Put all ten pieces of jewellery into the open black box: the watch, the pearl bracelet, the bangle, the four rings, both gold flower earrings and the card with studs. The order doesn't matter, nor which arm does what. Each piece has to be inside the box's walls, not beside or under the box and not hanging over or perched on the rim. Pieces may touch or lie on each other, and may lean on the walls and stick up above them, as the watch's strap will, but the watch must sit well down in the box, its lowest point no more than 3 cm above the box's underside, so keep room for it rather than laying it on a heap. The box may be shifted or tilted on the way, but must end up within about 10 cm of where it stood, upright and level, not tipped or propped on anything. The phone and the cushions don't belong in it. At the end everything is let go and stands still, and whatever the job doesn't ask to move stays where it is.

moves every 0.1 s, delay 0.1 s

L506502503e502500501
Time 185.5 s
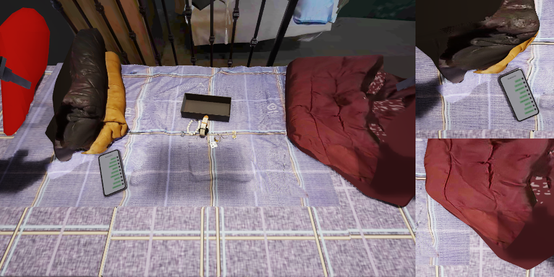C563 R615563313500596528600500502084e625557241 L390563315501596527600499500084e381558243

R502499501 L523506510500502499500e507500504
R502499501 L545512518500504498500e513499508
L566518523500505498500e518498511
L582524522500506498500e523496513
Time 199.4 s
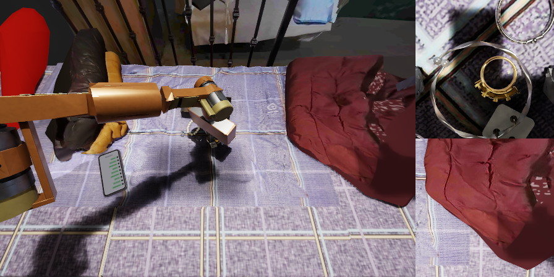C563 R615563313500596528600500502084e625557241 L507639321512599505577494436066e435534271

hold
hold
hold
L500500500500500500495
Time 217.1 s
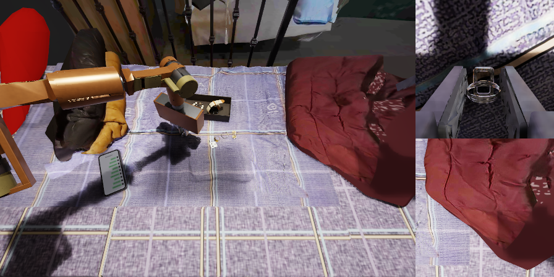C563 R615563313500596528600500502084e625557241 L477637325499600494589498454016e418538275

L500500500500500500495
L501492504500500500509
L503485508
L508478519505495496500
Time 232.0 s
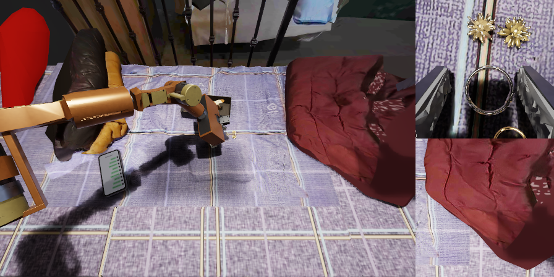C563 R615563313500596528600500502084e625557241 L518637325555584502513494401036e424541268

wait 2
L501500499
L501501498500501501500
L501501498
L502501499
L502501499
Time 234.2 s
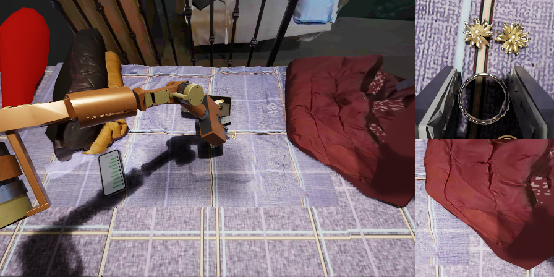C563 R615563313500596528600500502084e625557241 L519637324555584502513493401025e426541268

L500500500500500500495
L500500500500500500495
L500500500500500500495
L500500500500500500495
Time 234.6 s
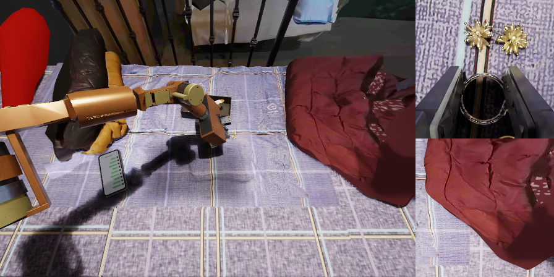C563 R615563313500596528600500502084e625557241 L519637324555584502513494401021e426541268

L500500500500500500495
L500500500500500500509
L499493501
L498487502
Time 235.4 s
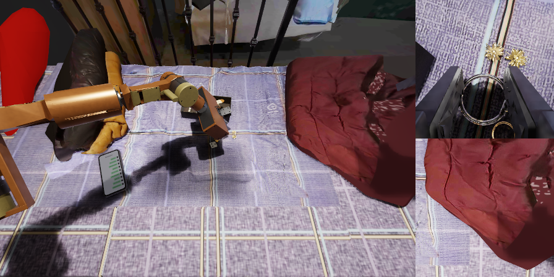C563 R615563313500596528600500502084e625557241 L517625329554583512532493405021e414544268

L478475521500481500500
L478475522501481501500
L479477522500482501500
L478477524500482500500
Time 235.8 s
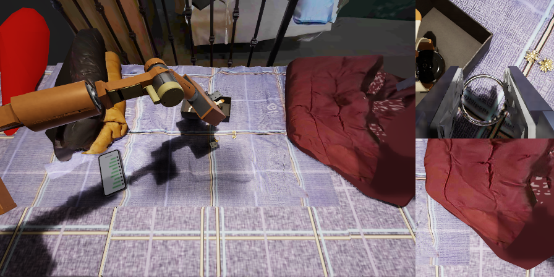C563 R615563313500596528600500502084e625557241 L508615338548584526557493418021e406546267

L477477524501481500500
L477478524501481500500
L479480522500482500500
L481482520500481500500
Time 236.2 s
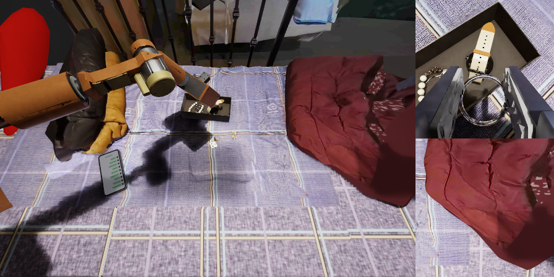C563 R615563313500596528600500502084e625557241 L498606348538584539578493438021e404547266

L490490511500489500500
L497498503
hold
hold
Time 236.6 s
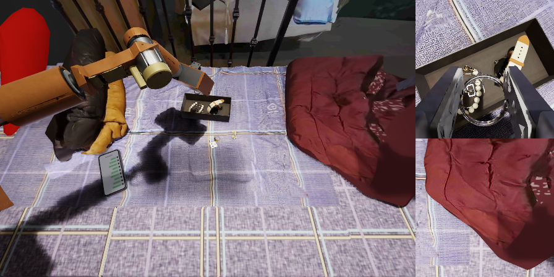C563 R615563313500596528600500502084e625557241 L493604352533584543584494447021e404547266

hold
L499507502500498500500e502500499
L498524506500493500500e508501496
L497543509500489500500e516502493
L495555507500487500500e521503491
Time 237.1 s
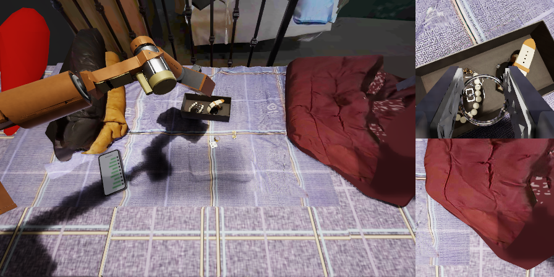C563 R615563313500596528600500502084e625557241 L493613355530583546589493455021e408547265

L494556503500488500500e521502490
L494547499500491500500e518502491
L496529498500495500500e512501494
L498511498e504501498
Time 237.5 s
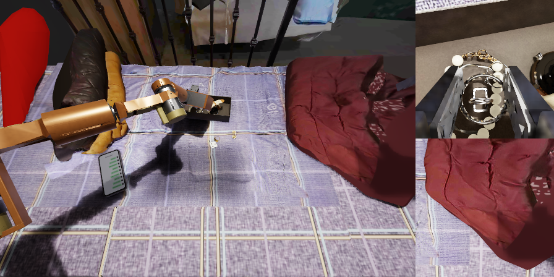C563 R615563313500596528600500502084e625557241 L490632355523584550594493468021e414548262

L500502499
hold
hold
hold
L500500500500500500516
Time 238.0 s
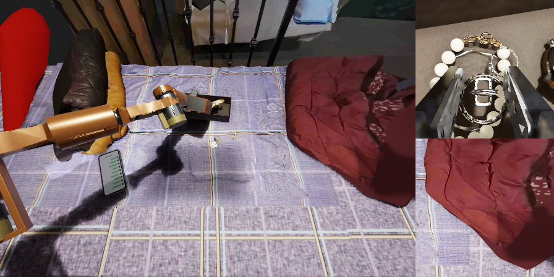C563 R615563313500596528600500502084e625557241 L490634354523584549595493468021e415548261

L500499500500500500516
L500492499
L500485499
L502475493495506503500
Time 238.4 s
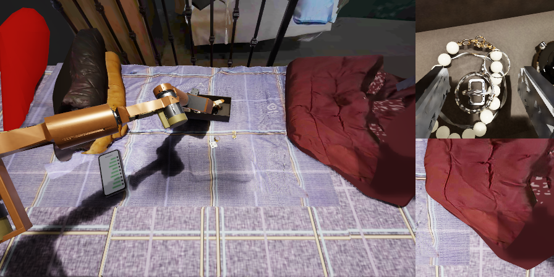C563 R615563313500596528600500502084e625557241 L492629353524584550594493467037e414548262

L503468488491512506500
L506464483490513506495
L508464478489514506495
L509467472489514506500
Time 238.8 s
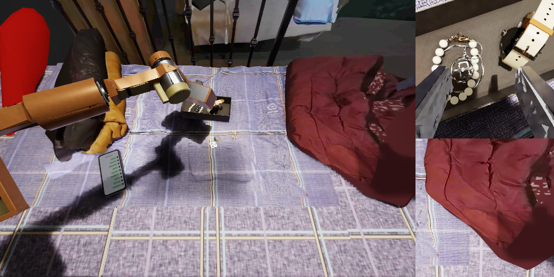C563 R615563313500596528600500502084e625557241 L494617345523592531586496450033e412545268

L510469471489514506500
L509474471489514507500
L509476473489514507500
L506486484494508503500
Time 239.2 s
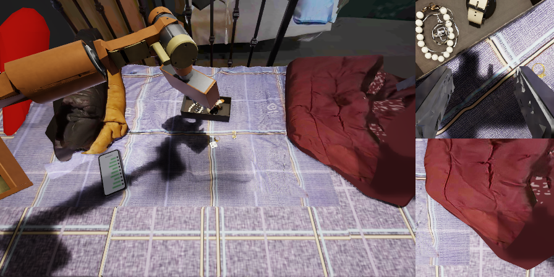C563 R615563313500596528600500502084e625557241 L496605333517598511575494434032e415540273

L503495497
L502500499
hold
hold
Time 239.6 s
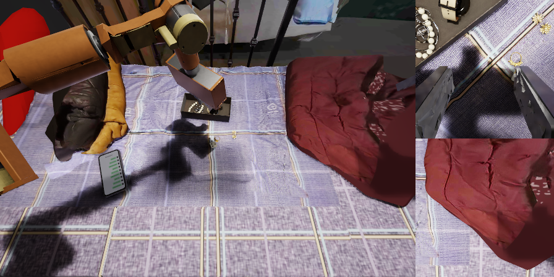C563 R615563313500596528600500502084e625557241 L499603332519598510573493432032e418538274

hold
L503505498e504500499
L511519493499501500500e511500497
L519535487497501501500e519499494
L524545483497502501500e526498491
L523550481e528499488
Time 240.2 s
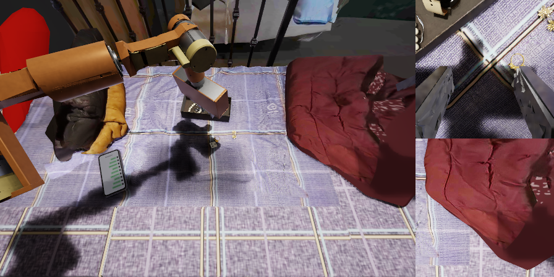C563 R615563313500596528600500502084e625557241 L503617328516598507573493432032e423538272

L519549482e527499487
L514543485e526498487
L509532490501501501500e522497489
L505519493e514498493
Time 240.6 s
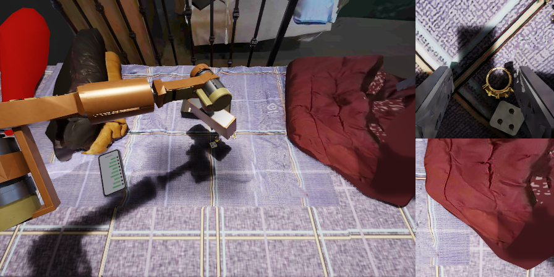C563 R615563313500596528600500502084e625557241 L509635323516598508573494431032e433538268

L503506497e505499498
hold
hold
hold
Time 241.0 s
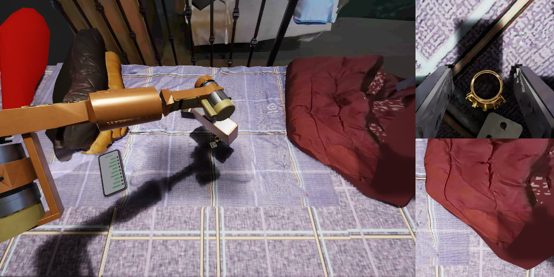C563 R615563313500596528600500502084e625557241 L510637321516598507572494431032e435537267

hold
L500501500
L500502499
L500502498
hold
L500501500
L500501500
L501501500
L501502500e500496506
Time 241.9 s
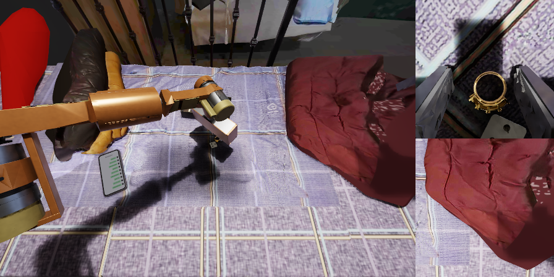C563 R615563313500596528600500502084e625557241 L510637322516598508572494431032e436537267

Le499495506
L499501501
L499502500
hold
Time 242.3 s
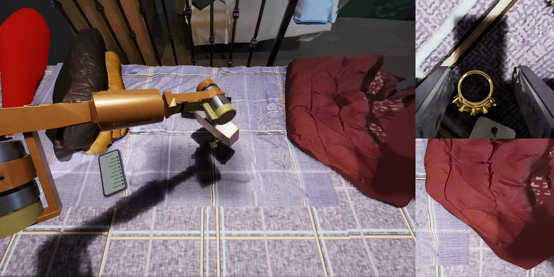C563 R615563313500596528600500502084e625557241 L511638320516598507571493430032e436536267

L500501500
L500502500
L500502500
L500500500
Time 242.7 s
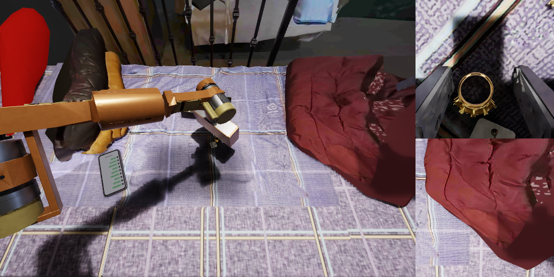C563 R615563313500596528600500502084e625557241 L511638320516598507572493431032e436536267

L500500500
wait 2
L500500500500500500495
L500500500500500500495
L500500500500500500495
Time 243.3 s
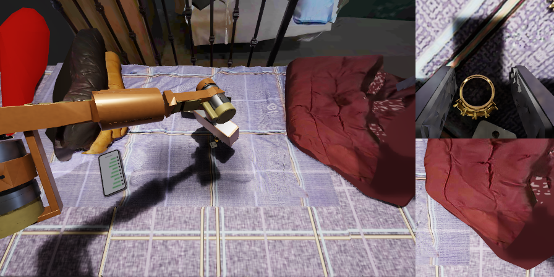C563 R615563313500596528600500502084e625557241 L511638320516598507572493431028e436536267

L500500500500500500495
L500500500500500500495
L500500500500500500495
L500500500500500500495
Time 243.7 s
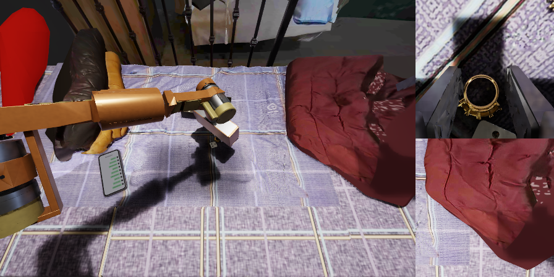C563 R615563313500596528600500502084e625557241 L511638320516598507572493431021e436536267

L500500500500500500495
L500500500500500500495
L500500500500500500495
L500500500500500500495
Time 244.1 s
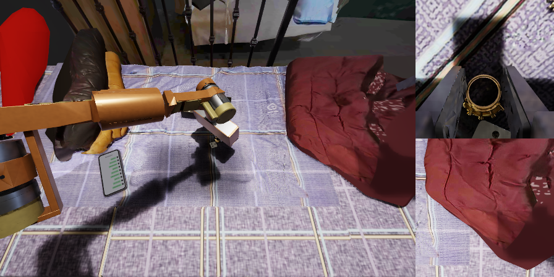C563 R615563313500596528600500502084e625557241 L511638320516598507572493431018e436536268

L500500500500500500509
L497493503
L495486506
L487480515502492497500
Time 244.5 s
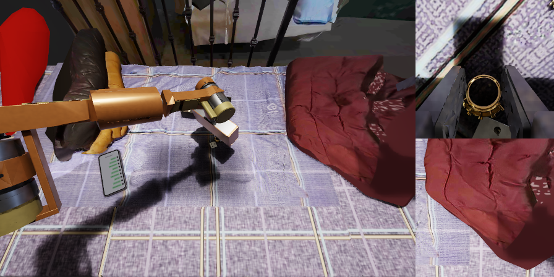C563 R615563313500596528600500502084e625557241 L510637321516599507572493431018e431537269

L481475522505485494500
L473474527506484493500
L472474528506484493500
L472474530506483493500
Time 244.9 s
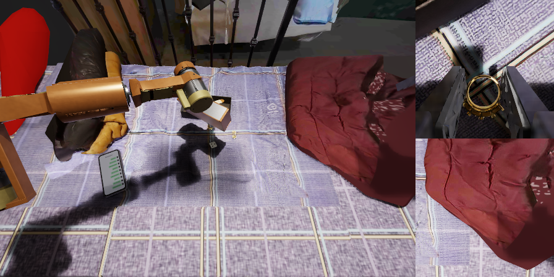C563 R615563313500596528600500502084e625557241 L501625332523595519585490449018e416541271

L473475529505483494500
L474477527505483493500
L476479525506484493500
L486489514504491497500
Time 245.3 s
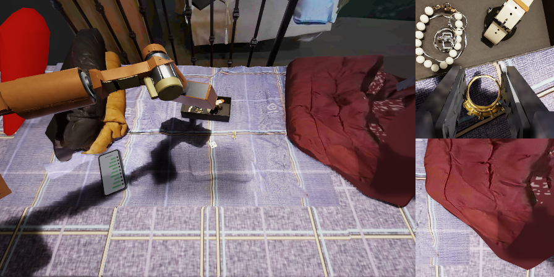C563 R615563313500596528600500502084e625557241 L491615343526591533594484471018e404543272

L496497504
hold
hold
hold
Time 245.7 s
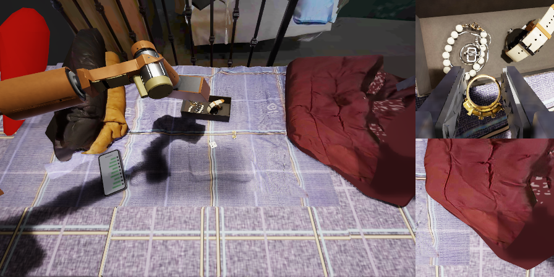C563 R615563313500596528600500502084e625557241 L488614346524590536595485473018e402544271

L502503502500499499500e502500500
L504511508500498498500e509499500
L507520516500496498500e517498501
L509526520501495498500e524497501
L509528521502495498500e527496500
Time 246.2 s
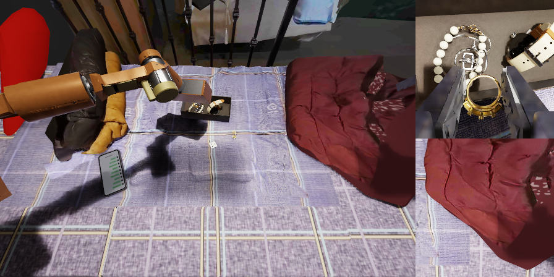C563 R615563313500596528600500502084e625557241 L491622351526589537596481478018e407543271

L506528520502495498500e527496499
L504524517502495498500e525495499
L502518513502496498500e520496499
L501510508e512497499
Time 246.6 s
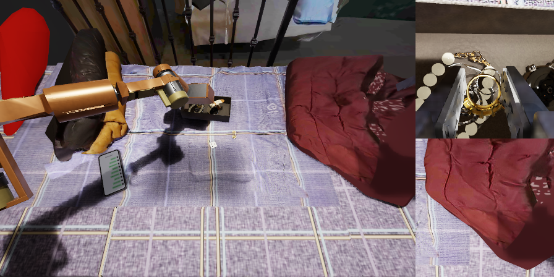C563 R615563313500596528600500502084e625557241 L492632358526587541596479484018e416542270

L501504503e506498500
hold
hold
hold
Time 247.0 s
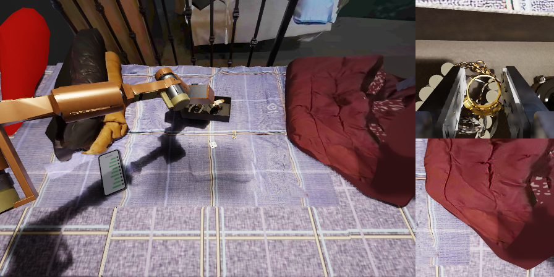C563 R615563313500596528600500502084e625557241 L492633359526587542597479484018e418541270

hold
L500499500500500500514
L500499500500500500511
L499493496
L497488492
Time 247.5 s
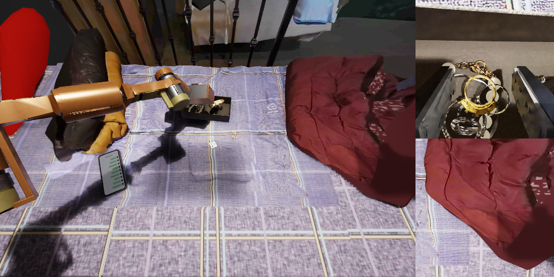C563 R615563313500596528600500502084e625557241 L493632358525587541597480484029e416542270

L496482484499508502500
L497477477497516504500
L497475474497517504505
L502472470497517504505
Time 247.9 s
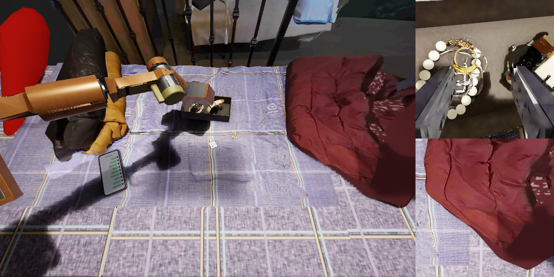C563 R615563313500596528600500502084e625557241 L493621350529589535593482466032e408543271

L504473468497518504500
L504475467497518504500
L505475467497518504500
L506476467497518504500
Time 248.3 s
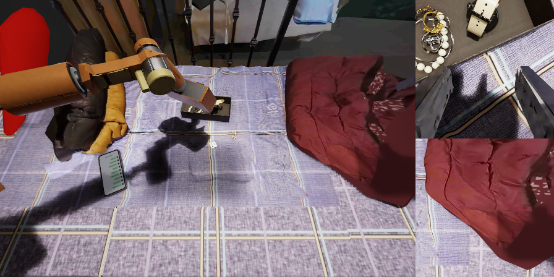C563 R615563313500596528600500502084e625557241 L495612335531593521581486443034e401542273

L506478469498518504500
L506481472498518504500
L503489485498510502500
L501496497
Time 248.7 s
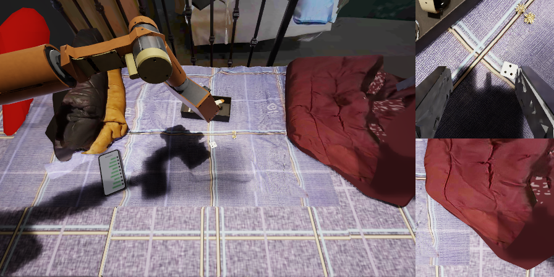C563 R615563313500596528600500502084e625557241 L498603323531594510566486426034e400539276

hold
hold
hold
L502504499500501500500e502500499
L506515497499505502500e511501498
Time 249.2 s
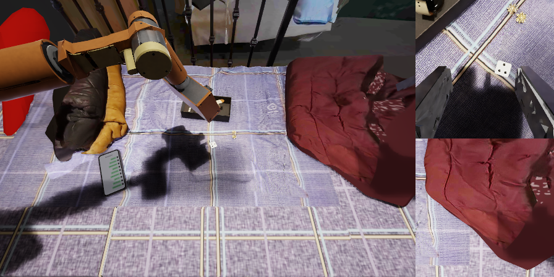C563 R615563313500596528600500502084e625557241 L498604323531594511566487426034e402539276

L510529494497509503500e522501496
L514538491496512504500e531501494
L515544487496513504500e536500493
L515544484496514504500e538499491
